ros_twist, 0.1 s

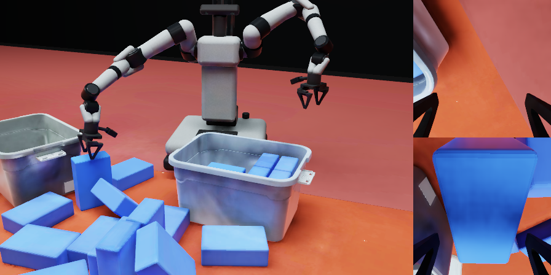R 521 -476 239, 12 -14 -98, 74 67 -1, 89. L 245 429 416, 0 0 -100, -76 64 0, 89. Base. Camera 1972 262 875, -93 -16 -34, -17 99 0

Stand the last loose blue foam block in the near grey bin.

right_twist: {linear: {x: -0.004, y: 0.000, z: -0.093}, angular: {x: 0.00, y: 0.00, z: 0.00}}
right_gripper: {position: 0.090}
left_twist: {linear: {x: 0.000, y: 0.000, z: 0.000}, angular: {x: 0.00, y: 0.00, z: 0.00}}
left_gripper: {position: 0.089}
cmd_vel: {linear: {x: 0.000, y: 0.000}, angular: {z: 0.00}}
